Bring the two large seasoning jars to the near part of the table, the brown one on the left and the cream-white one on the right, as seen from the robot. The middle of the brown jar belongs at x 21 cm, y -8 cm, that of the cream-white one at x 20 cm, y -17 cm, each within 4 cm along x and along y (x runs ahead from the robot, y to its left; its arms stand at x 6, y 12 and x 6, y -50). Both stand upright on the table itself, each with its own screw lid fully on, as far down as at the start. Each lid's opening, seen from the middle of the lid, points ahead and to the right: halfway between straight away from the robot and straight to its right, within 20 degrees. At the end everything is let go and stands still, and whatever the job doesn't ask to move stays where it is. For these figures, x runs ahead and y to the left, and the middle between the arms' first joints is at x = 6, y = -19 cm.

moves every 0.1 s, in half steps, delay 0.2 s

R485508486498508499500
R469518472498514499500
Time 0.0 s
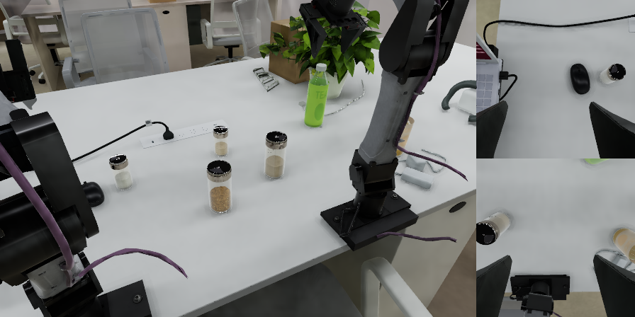C536 R555565455480589542591500542087 L393564378463556574589501545087

R455524456498520499500
R450520447502524501500
R449518444504526502500
R468508464504524502500
R467512468504524500500
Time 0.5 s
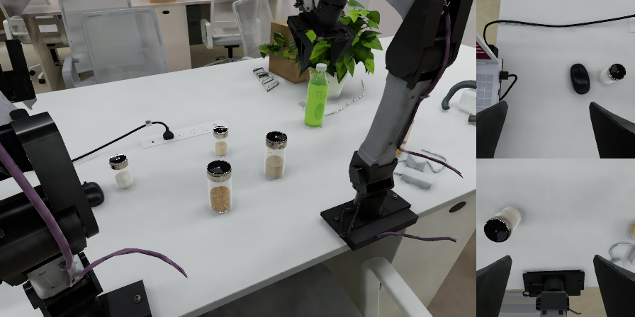C536 R545571446484591538593501537087 L393564378463556574589501545087

R460518463504526500500
R449524450504526502500
R468510469505524503500
R469510472505526503500
R461514465505526503500
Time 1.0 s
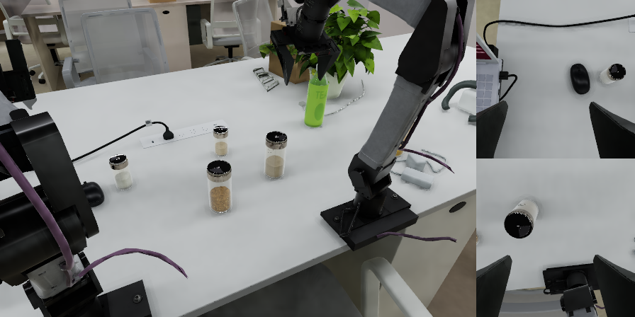C536 R536577437489592537596500528087 L393564378463556574589501545087

R450524453504526502500
R466514470505522503500
R467518473504524502500
R459524466503526499500
R447532454501526498500
